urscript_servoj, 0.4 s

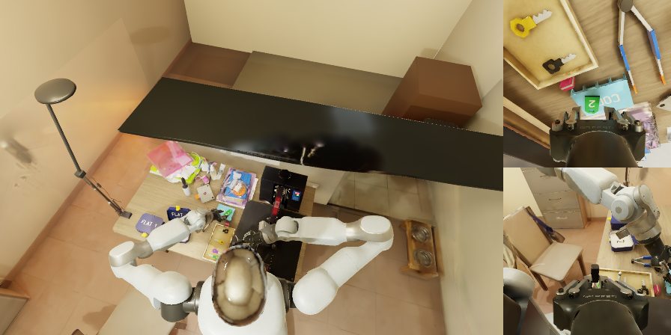R joints 34 36 -95 131 78 -17 -13, 258 39 251, -3 78 -62, 98 -9 -16, 14. L joints 23 -34 47 -100 115 -32 6, 513 115 47, 44 -43 -79, 69 72 0, 43. Camera -101 -20 1455, 56 -2 -83, -2 -100 1
servoj([0.6019, 0.6240, -1.6581, 2.2882, 1.3592, -0.2952, -0.2229]) # right
rq_move(221) # right
servoj([0.3994, -0.6007, 0.8211, -1.7376, 1.9997, -0.5582, 0.1094]) # left
rq_move(148) # left

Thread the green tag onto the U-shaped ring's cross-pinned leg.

rq_move(254) # right
servoj([0.3588, -0.6344, 0.8930, -1.6917, 1.9855, -0.5186, 0.1155]) # left
rq_move(146) # left
